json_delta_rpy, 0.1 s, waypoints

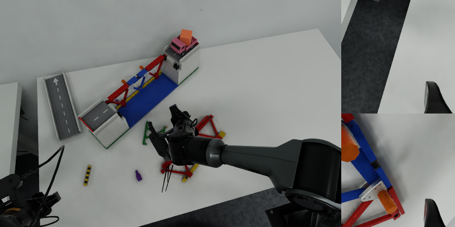R 360 -63 78, 57 -24 -79, 82 28 51, 31. L 224 362 127, 39 11 -91, 27 -96 0, 33. Camera 98 54 740, 41 -11 -90, -26 -97 0

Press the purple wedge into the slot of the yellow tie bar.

{"right": {"position": {"x": -7.2, "y": 29.5, "z": -2.3}, "rotation": {"roll": -4.5, "pitch": 0.5, "yaw": 11.7}, "grip": 0.33}, "left": {"position": {"x": 0.0, "y": -0.2, "z": -0.1}, "rotation": {"roll": 0.2, "pitch": 0.3, "yaw": -0.2}}}
